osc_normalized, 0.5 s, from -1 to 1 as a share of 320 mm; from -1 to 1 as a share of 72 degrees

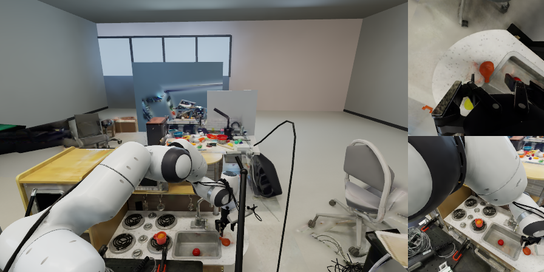R 580 -384 83, -1 0 -100, -60 80 1, 70. Camera -281 -329 884, 95 7 -30, 8 -100 0

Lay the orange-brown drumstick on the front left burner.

[0.000, 0.001, -0.169, -0.003, -0.004, 0.069, -0.57]
